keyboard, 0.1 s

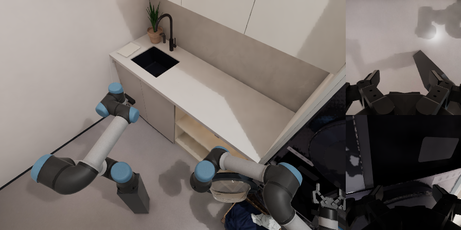R 814 1037 294, 23 -32 92, -94 15 29, 85. L -318 1046 735, -2 100 -2, 76 0 -65, 85. Camera 2114, 0 81 59, 100 0 0

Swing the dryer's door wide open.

R> r1
